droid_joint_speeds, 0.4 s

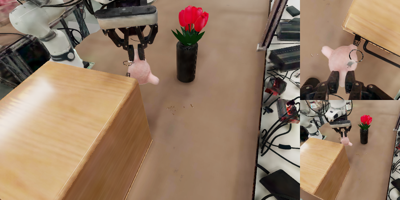R joints -5 13 -11 -92 4 99 46, 585 -150 338, -8 5 -100, -88 -48 5, 11. Camera 846 -529 652, -36 56 -75, 90 42 -12

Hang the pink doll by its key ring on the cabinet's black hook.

[0.02, 0.01, -0.02, 0.01, 0.01, -0.01, 0.00, 1.00]
